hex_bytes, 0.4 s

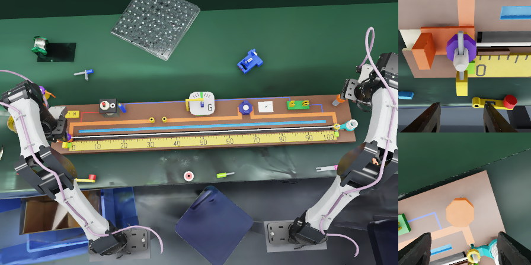R 532 936 400, 7 96 29, 96 1 -28, 54. L -496 982 252, 2 96 -28, 100 -1 3, 33. Camera 1084, 0 96 27, 100 0 0

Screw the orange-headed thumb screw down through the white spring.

8008017FB7F17FC7FE641800800800800800800A18
